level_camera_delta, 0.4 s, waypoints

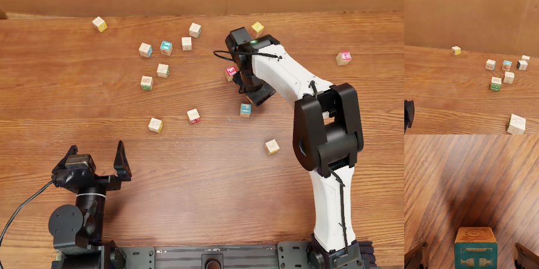R 155 760 395, 21 97 15, 59 0 -81, 66. L -232 604 173, -5 11 99, 99 -8 6, 96. Camera 790, 0 95 32, 100 0 0

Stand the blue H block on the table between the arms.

R502509492497497499499 L500500500
